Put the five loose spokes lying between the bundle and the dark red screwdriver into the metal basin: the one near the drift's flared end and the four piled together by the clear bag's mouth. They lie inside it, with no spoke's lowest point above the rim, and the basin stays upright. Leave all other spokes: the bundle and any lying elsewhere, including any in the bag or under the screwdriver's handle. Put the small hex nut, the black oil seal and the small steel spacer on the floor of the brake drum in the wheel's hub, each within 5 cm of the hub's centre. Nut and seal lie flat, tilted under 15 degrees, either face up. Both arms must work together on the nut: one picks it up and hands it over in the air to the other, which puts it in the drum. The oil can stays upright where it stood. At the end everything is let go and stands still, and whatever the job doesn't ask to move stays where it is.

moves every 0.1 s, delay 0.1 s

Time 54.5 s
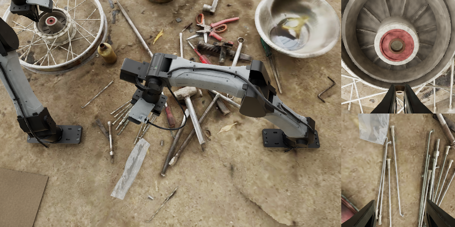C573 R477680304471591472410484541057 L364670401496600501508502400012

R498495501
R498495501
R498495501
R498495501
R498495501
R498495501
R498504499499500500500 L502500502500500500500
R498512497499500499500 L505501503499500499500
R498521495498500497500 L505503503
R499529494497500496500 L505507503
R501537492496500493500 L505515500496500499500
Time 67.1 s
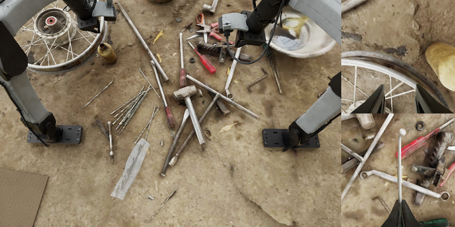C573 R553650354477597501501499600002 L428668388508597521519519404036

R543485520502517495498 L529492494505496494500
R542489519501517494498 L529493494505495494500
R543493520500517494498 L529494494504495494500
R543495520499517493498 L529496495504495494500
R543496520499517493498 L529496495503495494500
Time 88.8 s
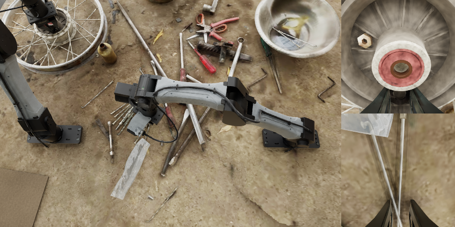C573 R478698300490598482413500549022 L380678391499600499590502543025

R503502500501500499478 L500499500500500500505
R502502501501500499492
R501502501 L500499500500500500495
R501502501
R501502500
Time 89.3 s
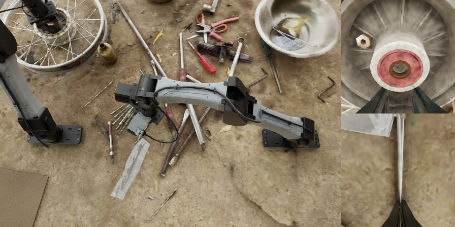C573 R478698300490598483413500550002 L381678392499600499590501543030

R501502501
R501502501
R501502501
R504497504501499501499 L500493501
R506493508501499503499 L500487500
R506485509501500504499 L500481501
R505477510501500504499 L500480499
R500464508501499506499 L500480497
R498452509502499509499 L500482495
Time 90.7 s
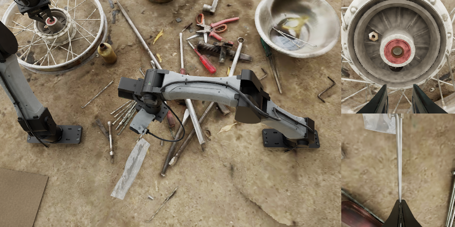C573 R481687301485598484413494549002 L381665393499600502590500543030

R496451506501499511499 L500485496
R495464506501500509499 L500491496
R496475505500500507499 L500499496
R495477506500500507499 L500501497
R495477506500499507499 L500501498
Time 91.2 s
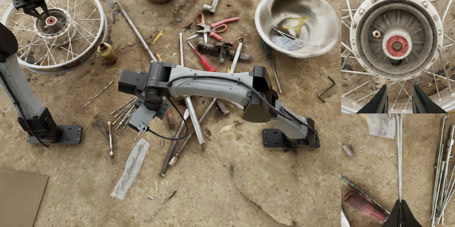C573 R481679301480597485413489549002 L381660392499600503590500543030

R495477506500499507499
R495478505500499507499
R495480502500499506499
R496487498500499504499
R497495497
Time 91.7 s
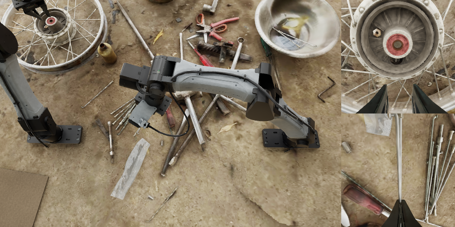C573 R481674303476596486414485549002 L381660392499600502590500543030

R497501497
R498502498
R499504499
R501506500
R501506500
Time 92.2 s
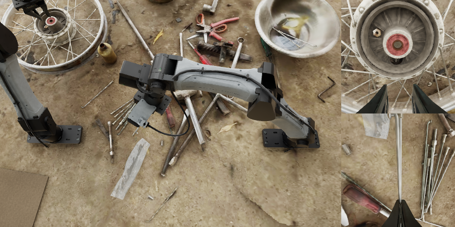C573 R480672303474595486414484549002 L381660392499600502590500543030

R501506500
R501505500
R501505500
R501505500
R500505500
R500505500
R500505500
R500504500
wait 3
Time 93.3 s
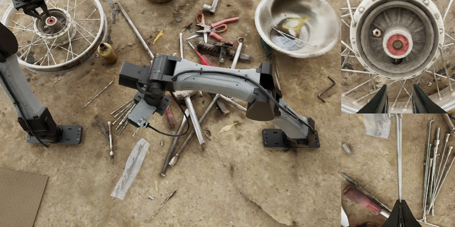C573 R480673303475596486414485549002 L381660392499600502590500543030

R508492505500504500499 L505501494501500500492
R516484510500507499499 L510501489500501500492
R528478515500512498499 L517498483501502500500
R535466521501516499499 L521485485506502500500
R536459524503517501499 L524479485509503500500
R536459525504518502499 L525479485510502500500
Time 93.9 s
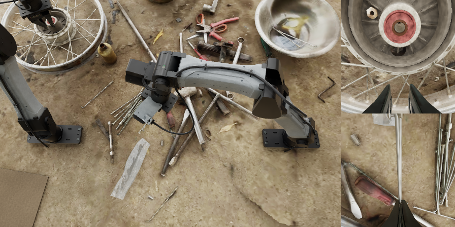C573 R487673306479597486418490556002 L384666385499600494591503541022

R538467524504519500499 L524484484508502500500
R539474523503519499499 L524487484507501500500
R540477525503519498499 L525488483507501500500
R542477525503520498499 L525488482507501500500
R542476525503519499499 L524487482507501499500
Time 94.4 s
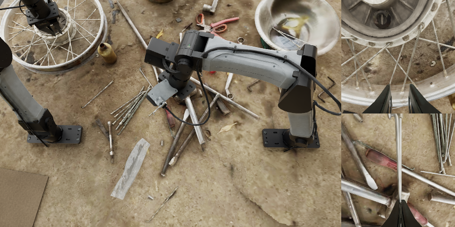C573 R502664316479597493433491574002 L394665375499600496593503536022

R543477523503520498499 L524487482507501499500
R544478523503520498499 L525488482507501499500
R544480522503519498499 L525489482506501499500
R545481522503519497499 L525490481506501499500
R546481522503519497499 L524491480506500499500
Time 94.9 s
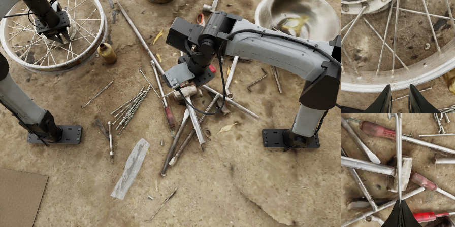C573 R516658325481598498452493587002 L403665367498600496595503531022

R545482521503519497499 L524491480506500499500
R547483521503519497499 L524490480506500499500
R547483520503519496499 L524491480505500498500
R546484520502519496499 L523492480505500498500
R547485519502519496499 L523492479505500498500
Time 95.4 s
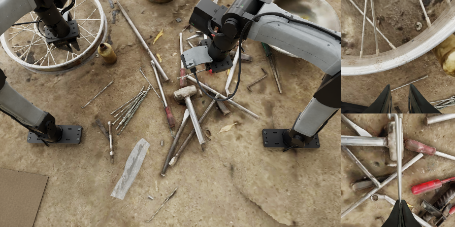C573 R530654335485599503473493596002 L412665358498600497596503527022

R548486518502519496499 L524492479505500498500
R548487517502518496499 L524492479505500498500
R548486517502518496499 L524493479505500498500
R548487517502518495499 L524494478504500498500
R547488516502518495499 L523494479504499498500
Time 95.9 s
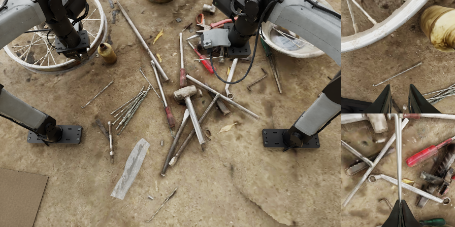C573 R545651345490599505496494600002 L422666349498600497597503523022

R547488516502518495499 L523494478504499498500
R547487517502518496499 L523494478504499498500
R546485517503518496499 L523494478504499497500
R546484518503518496499 L522494478504499497500
R545484518503518496499 L522495478504499497500
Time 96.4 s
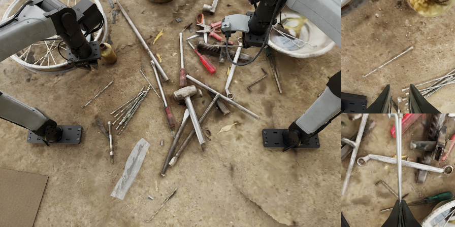C573 R561650354496600505519496598002 L431667340497600497598503519022

R544485517503517496499 L522495478504499497500
R544489517502517495499 L523495478504499497500
R544493517501517495499 L523495477504499497500
R543495518500517494499 L523495478503499497500
R544498519501518494499 L522496478503499497500
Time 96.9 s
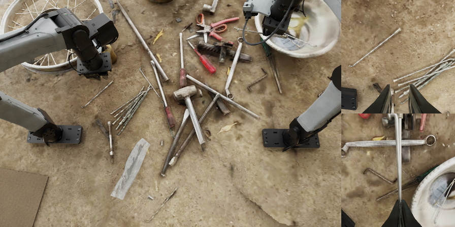C573 R577646364500600507540493591002 L440668330497600498599503515022

R543498519501518494499 L522497478503499497500
R543498517502517495499 L523498478502499498500
R543499518502518495499 L523499478502499498500
R544501518502518495499 L524500478502499498500
R542501519502518495499 L525500479502499498500
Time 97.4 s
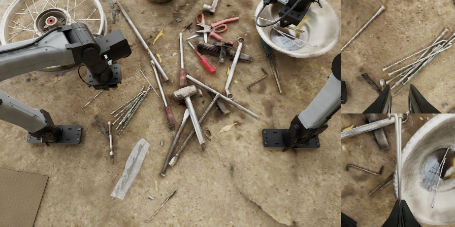C573 R591647372504600508558491581002 L447669322497600499599503511022

R542505519501517494499 L526499479502500497500
R542507519501517494499 L527498480502499497500
R541508518500517494499 L527498480502499497500
R539515516499517495499 L529498478502500497500
R536520515497516495499 L531499475502500497500
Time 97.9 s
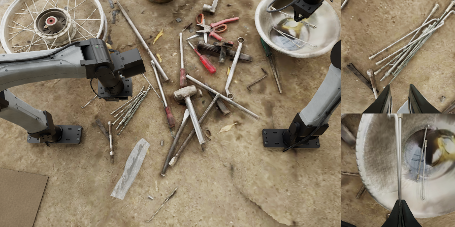C573 R606651382509599506574489567002 L456671312496600499600504508022

R528519510497512495499 L527498479502500497500
R522522509496509496499 L528499477502500497500
R517525506495506496499 L530500475501500497500
R513518505497505497499 L525499480501499497500
R512520504495503497499 L527501478501500497500
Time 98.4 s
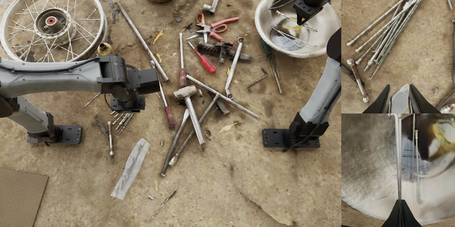C573 R614662386511599497581493558002 L466673303496600499600504503022

R512522504494502497499 L528501475501500497500
R510516503495502497499 L524499480501500497500
R511521500493501498499 L526502475501501497500
R512522499493501498499 L527503474
R511516498494501498499 L524501479
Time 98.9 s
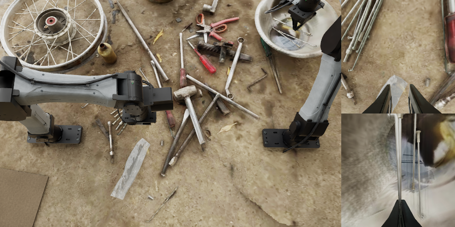C573 R616671388511599489582497557002 L474676294496600500600504500022

R510516498495500498499 L525504476501501498500
R508512498496499498499 L524505477
R507508499497499498499 L522504480
R508509500498499497499 L518506480501500498500
R508508500 L515505484501500498500
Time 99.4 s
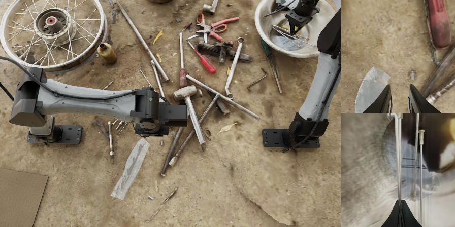C573 R617678388510598483583501556002 L483681285496600500600504497022

R508507499 L516505486
R508507498 L515504487
R508507496498499498499 L512502490501500497500
R508508496498499498499 L511501491
R508509496497499498499 L510501493
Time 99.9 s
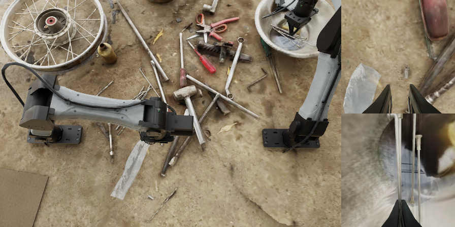C573 R618680389511598484583500556002 L487684282496600500600504496022

R507511495497499498499 L510502493
R507511495497499498499 L509503492
R507510495498500497499 L509503492
R506508495498500498499 L509500493
R506507495498499498499 L508498495
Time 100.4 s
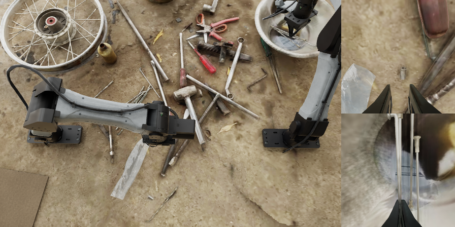C573 R619683389511598484583500556002 L488687280496600500600504496022

R505504496498499498499 L507496496
R505504495498499498499 L506495496
R505503495498499498499 L505495496
R505503495498500498499 L505495496
R504502496 L504496497
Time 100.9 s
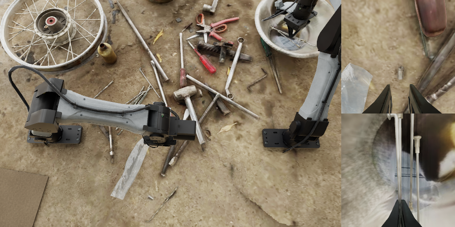C573 R619683389511598483583500556002 L489687280497600500600503496022

R504501497 L503498499
R503500498 L501499501
R502500499 L501499502
R501499499
hold
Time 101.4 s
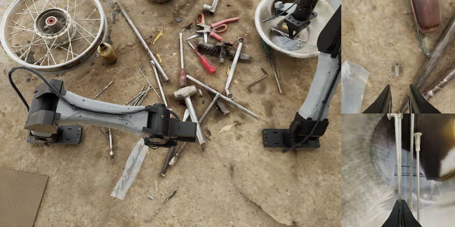C573 R620684389512598483582500557002 L490687279498600501600502496022

hold
hold
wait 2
R501500499499500499529 L499505499499504501500
R501500499499500500529 L498511499499506501500
R499500499499500500520 L497516498500508501500
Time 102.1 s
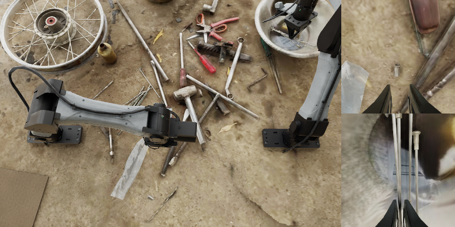C573 R620684389513598483582499557019 L490687279498600501600502496022

L495520498500509501500
R497493500 L494520498500508501500
R497486500 L496518498500507501500
R497478499502500501500 L498515498499505501500
R497473497503500501500 L498514498500504501500
